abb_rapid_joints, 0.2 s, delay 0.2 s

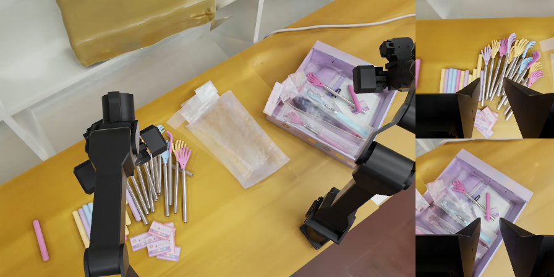R joints -68 89 76 -54 -17 -33, 184 -542 163, 41 -23 -88, -51 -86 -2, 28. L joints -27 98 86 -60 -10 -26, 351 81 156, 35 2 -94, 0 -100 -2, 33. Camera -25 108 917, 38 -25 -89, -56 -83 0
T_ROB_R: MoveAbsJ [-67.5,89.5,76.0,-53.8,-17.0,-33.1], vmax, fine, tool0;
T_ROB_R: g_MoveTo 27.6;
T_ROB_L: MoveAbsJ [-27.4,97.7,85.7,-60.1,-10.3,-25.7], vmax, fine, tool0;
T_ROB_L: g_MoveTo 33.4;

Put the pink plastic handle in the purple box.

Stop;
